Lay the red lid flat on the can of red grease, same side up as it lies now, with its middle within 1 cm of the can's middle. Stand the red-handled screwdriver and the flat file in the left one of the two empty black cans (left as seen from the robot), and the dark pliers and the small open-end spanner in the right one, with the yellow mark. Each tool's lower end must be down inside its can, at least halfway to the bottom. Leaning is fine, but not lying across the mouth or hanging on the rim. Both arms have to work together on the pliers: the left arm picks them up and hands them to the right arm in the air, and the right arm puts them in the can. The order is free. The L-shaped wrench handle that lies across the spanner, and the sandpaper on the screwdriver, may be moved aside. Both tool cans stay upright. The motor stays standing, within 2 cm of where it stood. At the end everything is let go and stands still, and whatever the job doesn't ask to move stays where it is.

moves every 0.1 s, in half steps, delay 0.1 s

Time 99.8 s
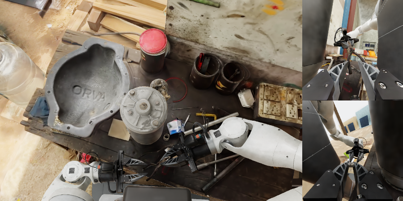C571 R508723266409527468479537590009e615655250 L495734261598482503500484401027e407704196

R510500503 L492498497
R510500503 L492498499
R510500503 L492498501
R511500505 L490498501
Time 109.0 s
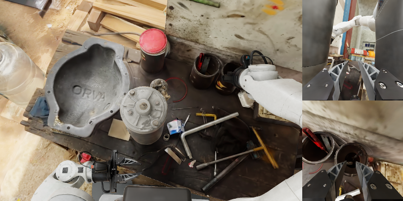C571 R582734350500588547600499500026e600628262 L490733261598482503500484401027e399699200

R501478494
R499478492500500502514
R498478484500500500514
R498474484500500500508
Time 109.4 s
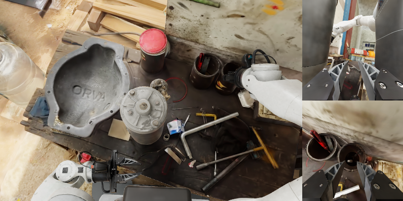C571 R582729348500588547600500501036e601626259 L490733261598482503500484401027e399699200

R499478488
R502488496
hold
hold
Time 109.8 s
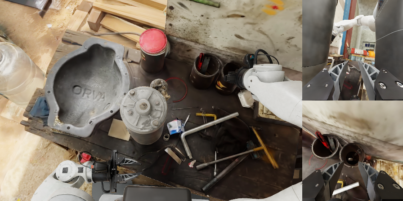C571 R581726347500588547600500501041e602624256 L490733261598482503500484401027e399699200

hold
hold
hold
hold
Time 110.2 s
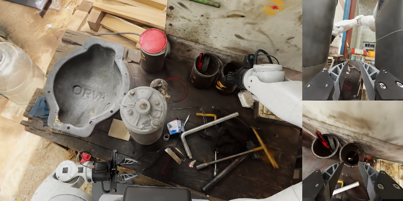C571 R582726346500588547600500501041e602624256 L490733261598482503500484401027e399699200

hold
hold
hold
hold
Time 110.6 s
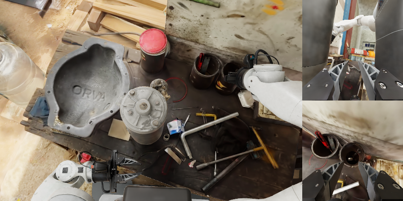C571 R582726346500588547600500501041e602624256 L490733261598482503500484401027e399699200

hold
hold
hold
hold
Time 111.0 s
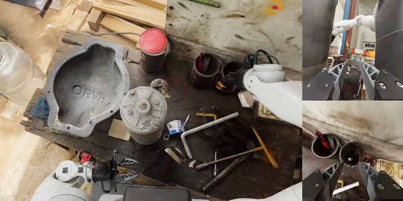C571 R582726346500588547600500501041e602624256 L490733261598482503500484401027e399699200

done
